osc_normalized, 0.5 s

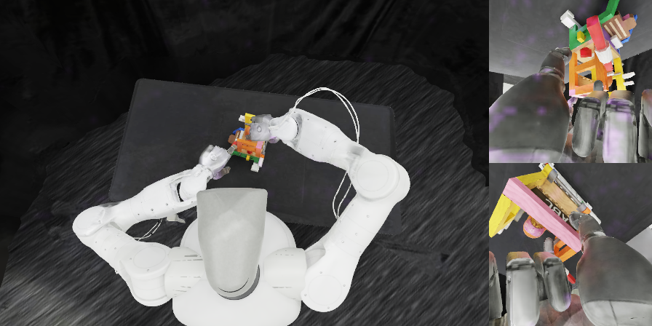R 476 -79 230, 32 -9 -94, -27 -96 0, 41, tips -48 -71 200, -47 -123 201, -24 -78 98, -3 -82 92, 18 -87 80. L 388 46 217, 34 -20 -92, 90 -19 38, 56, tips -51 61 200, -50 127 200, -25 75 101, -5 78 96, 15 80 86. Camera 42 -27 1288, 30 1 -96, 2 -100 -1

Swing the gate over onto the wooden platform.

[-0.002, 0.007, -0.037, 0.000, 0.000, 0.000, 0.33, 0.012, -0.022, -0.006, 0.012, 0.033, -0.007, 0.000, 0.000, 0.000, 0.000, 0.000, 0.000, 0.000, 0.000, 0.000, 0.000, 0.000, 0.000, 0.000, 0.000, 0.000, -0.24, 0.000, 0.000, 0.000, 0.000, 0.000, 0.000, 0.000, 0.000, 0.000, 0.000, 0.000, 0.000, 0.000, 0.000, 0.000]
